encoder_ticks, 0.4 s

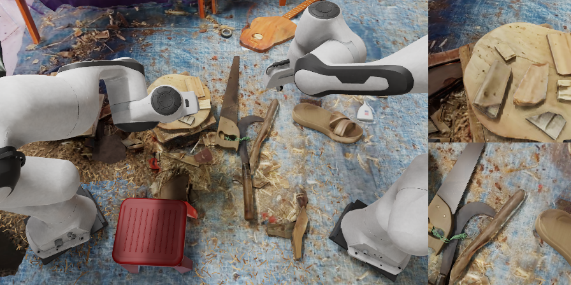R joints 5 -14 -25 -142 -7 131 65, 369 -202 325, 2 2 -100, 36 -93 -2, 69. L joints -122 18 123 -158 27 155 -45, 303 181 242, 44 16 -88, 28 -96 -3, 74. Camera -234 14 1115, 45 1 -90, 5 -100 1
2109,1891,1761,434,1964,3539,2792,69,663,2254,3445,255,2355,3813,1531,74

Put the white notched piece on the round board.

done
